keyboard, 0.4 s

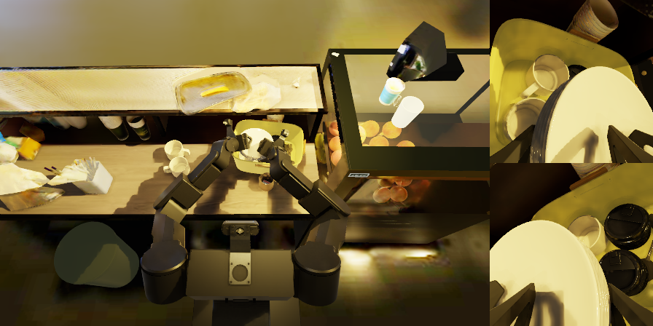R 79 1055 690, -23 62 75, 82 54 -18, 61. L -20 1048 714, 51 61 61, 83 -53 -16, 61. Camera 1280, -2 87 50, 100 2 0

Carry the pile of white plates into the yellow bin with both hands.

R> d28 f42 w38 e1 l1 x1 L> d29 f47 w37 e1 x1
